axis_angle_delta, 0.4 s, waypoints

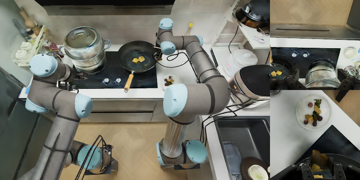R 641 -156 233, 10 1 -99, -64 76 -6, 43. L 370 338 412, 46 1 -89, 1 100 2, 88. Camera -97 48 1067, 50 -2 -87, -5 -100 0

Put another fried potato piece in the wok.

right position: 5.9 10.3 -8.0; rotation: 0.10 -0.07 -0.99 22.3; gripper: 3.0
